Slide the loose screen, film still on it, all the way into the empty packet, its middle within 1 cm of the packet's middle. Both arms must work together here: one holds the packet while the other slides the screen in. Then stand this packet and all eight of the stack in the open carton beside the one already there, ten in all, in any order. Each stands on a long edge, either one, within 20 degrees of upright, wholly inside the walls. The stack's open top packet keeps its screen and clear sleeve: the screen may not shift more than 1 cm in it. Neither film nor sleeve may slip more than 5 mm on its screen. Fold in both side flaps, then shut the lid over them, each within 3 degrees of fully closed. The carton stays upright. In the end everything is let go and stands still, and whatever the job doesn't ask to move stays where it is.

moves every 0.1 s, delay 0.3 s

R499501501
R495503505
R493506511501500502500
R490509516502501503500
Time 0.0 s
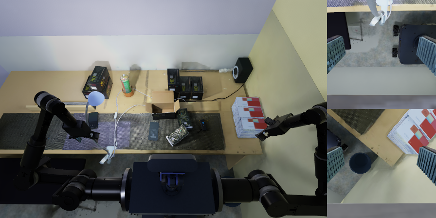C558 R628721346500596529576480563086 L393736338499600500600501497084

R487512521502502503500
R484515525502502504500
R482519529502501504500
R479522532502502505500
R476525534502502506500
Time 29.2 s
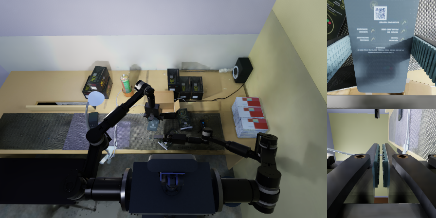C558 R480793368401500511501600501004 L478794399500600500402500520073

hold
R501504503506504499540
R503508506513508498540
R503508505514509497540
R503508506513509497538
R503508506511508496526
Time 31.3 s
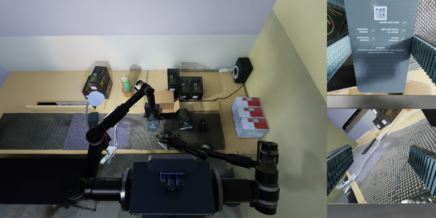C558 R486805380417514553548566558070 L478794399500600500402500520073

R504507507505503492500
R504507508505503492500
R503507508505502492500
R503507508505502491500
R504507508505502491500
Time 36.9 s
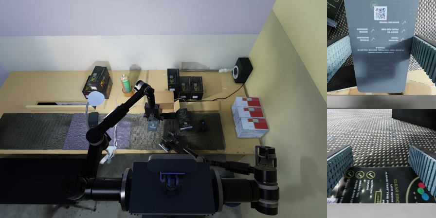C558 R498824384436537567572499569070 L478794399500600500402500520073

R510501495500503500500
R512500495500503500500
R512501496500503499500
R512501497500504499500
R514501497499505500500
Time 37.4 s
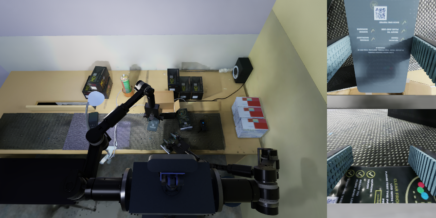C558 R503823381438537570575500566070 L478794399500600500402500520073

R513501497499505500500
R513501498500505500500
R514501499500506500500
R514501499500506500500
R514501499500506500500
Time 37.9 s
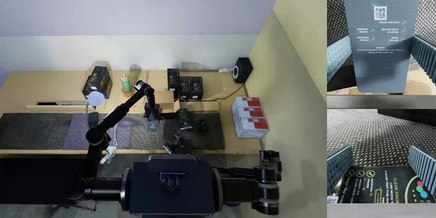C558 R510823379445537575580499560070 L478794399500600500402500520073

R515501499500507500500
R515500498500508500500
R508501498499505500500
R508501498499504500500
R513500499500506500500
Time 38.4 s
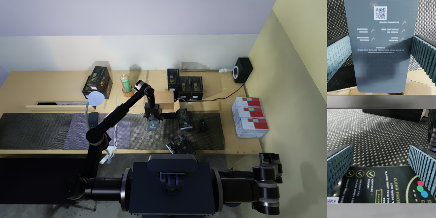C558 R518823379455537582587498549070 L478794399500600500402500520073

R515501499500508500500
R509501499500505500500
R509501498500505500500
R513501498500507500500
R514501497499508500500
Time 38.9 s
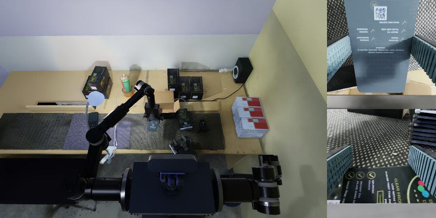C558 R523823379463537585591499541070 L478794399500600500402500520073

R509501498499505500500
R509501497500505500500
R512500497500507500500
R512501496500508500500
R510501497500506500500
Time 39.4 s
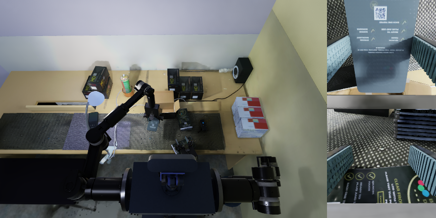C558 R529823377473537589596499530070 L478794399500600500402500520073

R509501497499505500500
R509500497499506500500
R508501497500506500500
R507501497500504500500
R506500497500504500500
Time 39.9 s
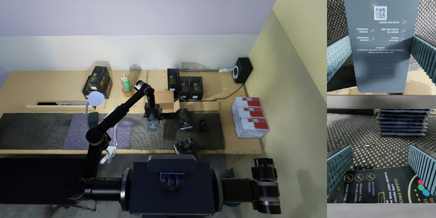C558 R534823376483537591598499519070 L478794399500600500402500520073

R506500497500504500500
R504501498
R504501498500502500500
R504501498500503500500
R504501498499503500500
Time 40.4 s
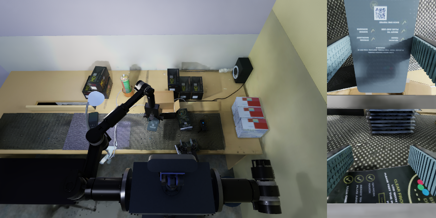C558 R537823375490536593599499511070 L478794399500600500402500520073

R504500498499503500500
R504501498
R503501498500502500500
R503501499
R502500499500502500500
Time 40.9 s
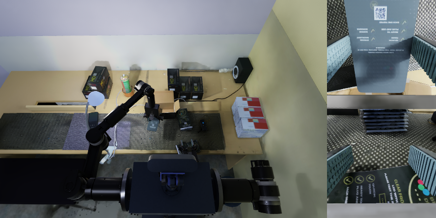C558 R539823374494537593600499507070 L478794399500600500402500520073

R503501499
R502501499
R502500499500502500500
R502500498
R502501498
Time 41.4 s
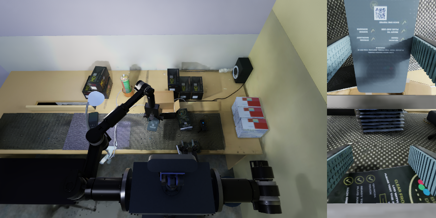C558 R540823373496536593600499504070 L478794399500600500402500520073

R503501499499502500500
R503501499
R502501499
R502500499500501500500
hold
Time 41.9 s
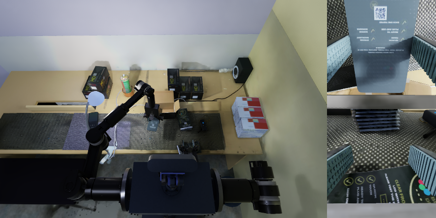C558 R542823373500537593600499501070 L478794399500600500402500520073

hold
hold
hold
R505501499500501500500
R509501498
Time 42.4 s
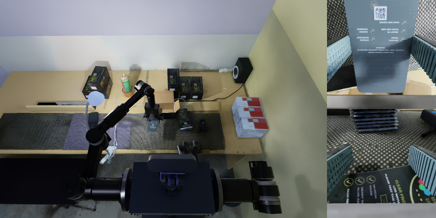C558 R542823373500537593600499500070 L478794399500600500402500520073

R507500499500501500500
R507501499500502500500
R508501499
R508500499
R507500499500501500500
R506501499
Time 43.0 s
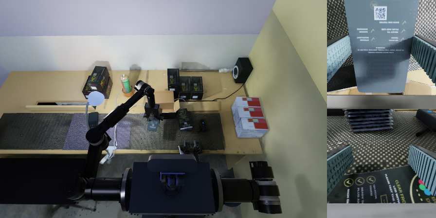C558 R545823372502536593600500498070 L478794399500600500402500520073

R506501499500501500500
R507501499
R506501499500502500500
R505500499
R503500499
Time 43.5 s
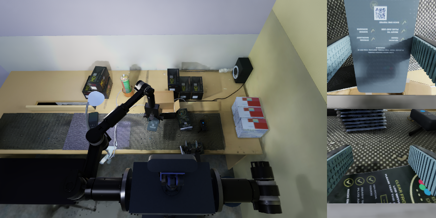C558 R549823371503536593600500497070 L478794399500600500402500520073

R504501499
R504500499
R503500500
R503501500
R503501500500501500500
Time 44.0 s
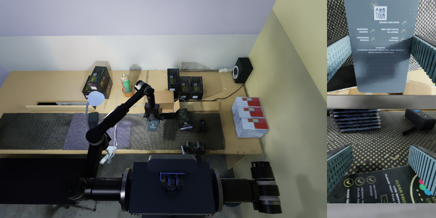C558 R551823371505536593600499495070 L478794399500600500402500520073

R503500499
R503500499
R503501499
R502501500
R502500500
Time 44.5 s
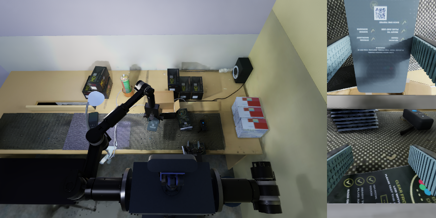C558 R552823371505536593600499494070 L478794399500600500402500520073

R503500500500501500500
R503501499
R503500499
R503500500
hold
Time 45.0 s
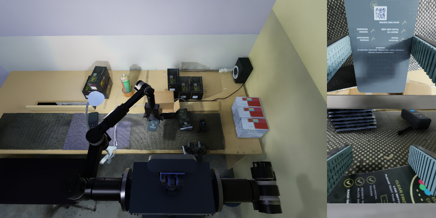C558 R553823371506536593600499494070 L478794399500600500402500520073

hold
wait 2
R506501499500503500500
R511500499500506500500
R508500500500504500500
R507501500499503500500
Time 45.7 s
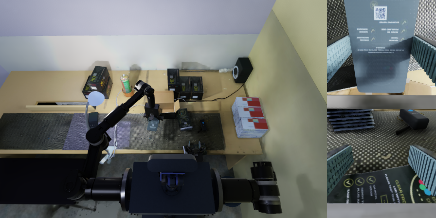C558 R555823371508536593600499492070 L478794399500600500402500520073

R509500500500504500500
R509500499500504500500
R507500499500503500500
R507500499500503500500
R507500500500503500500
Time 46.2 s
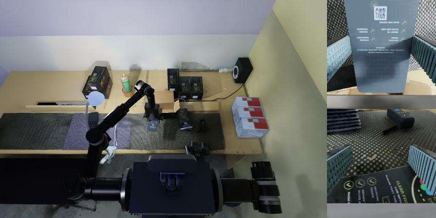C558 R560823370514536592599499485070 L478794399500600500402500520073

R506501500500503500500
R506501500500503500500
R505500500500503501500
R504500499
R504500499500502500500
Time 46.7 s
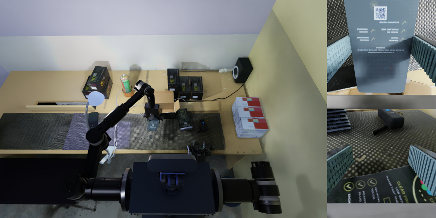C558 R564823370520536591598499479070 L478794399500600500402500520073

R504500500
R504501500
R504500500500502500500
R502500500
R502500499
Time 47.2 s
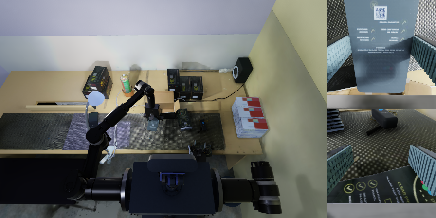C558 R565823370523536590597499476070 L478794399500600500402500520073

R503500499500501500500
R503500500
R502500500500501500500
hold
R502501500500501500500
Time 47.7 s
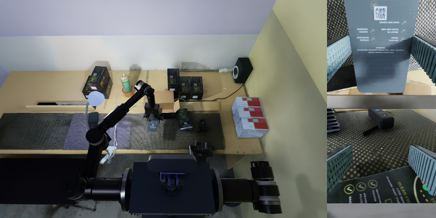C558 R567823370525536590597499474070 L478794399500600500402500520073

R503501500
R502500500500502500500
R502500499
R502500499
R502500500
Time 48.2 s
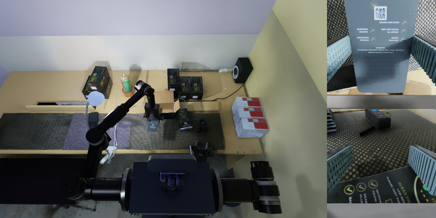C558 R569823370527536589596499472070 L478794399500600500402500520073

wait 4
R500497500
R500495500
R500491500
R500488500
R502489495502502503500
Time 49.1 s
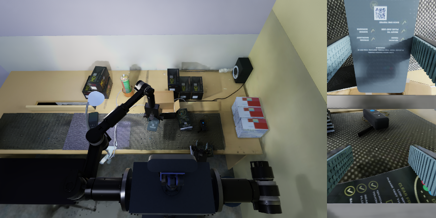C558 R569823369527536589596500471070 L478794399500600500402500520073

R503492490504503505500
R503493488504502505500
R503494489504501505500
R504494488504502506500
R504495487505502506500
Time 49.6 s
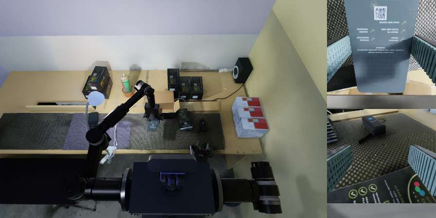C558 R569818366528534590595507468070 L478794399500600500402500520073

R503495487505502506500
R503495488504502506500
R503495488504501507500
R504496487505501508500
R504496487505502508500
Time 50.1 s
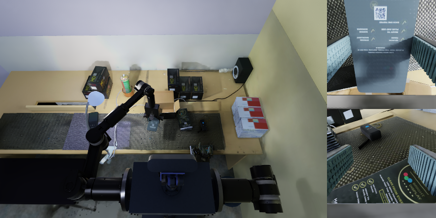C558 R571815360527530591591521466070 L478794399500600500402500520073

R503497489504501506500
R503497488504501506500
R504498487505501508500
R504498487505501509500
R503498490504501506500
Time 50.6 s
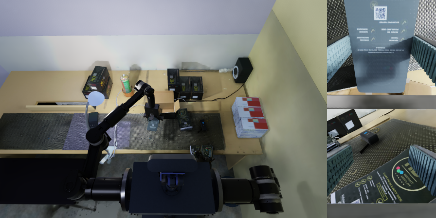C558 R573813354526526593586538466070 L478794399500600500402500520073

R503499490504500506500
R503499488505500509500
R504499487505500510500
R505501487506500511500
R505503487507500513500
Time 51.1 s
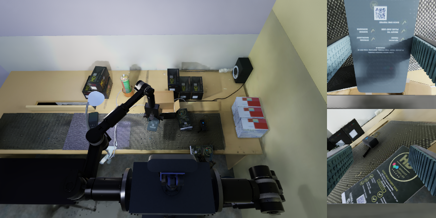C558 R574812348523521595578555469070 L478794399500600500402500520073

R503503491504499509500
R504505492504498509500
R505507491507498514500
R505509491507497515500
R504509493506497514500
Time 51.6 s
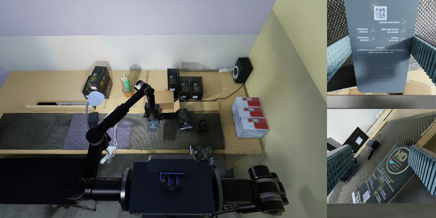C558 R577813342519515597564574476070 L478794399500600500402500520073

R503505496504498508500
R502505496503498507500
R503507496504498511500
R503507496503498509500
R502505497503497508500
